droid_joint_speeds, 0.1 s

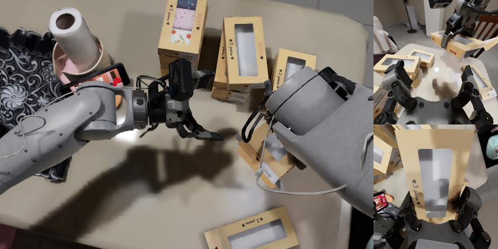R joints 62 -90 -68 -104 135 43 5, 408 -153 231, 12 -15 -98, -60 -80 5, 109. L joints 49 -49 -37 -97 38 -30 -5, 437 -9 240, 30 -95 -13, -95 -31 7, 120. Camera 227 14 884, 24 5 -97, 22 -98 0

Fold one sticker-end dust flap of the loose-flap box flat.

[0.00, 0.00, 0.00, 0.00, 0.00, 0.00, 0.00, 0.13, -0.06, -0.07, 0.01, 0.11, 0.00, -0.03, -0.01, 0.00]
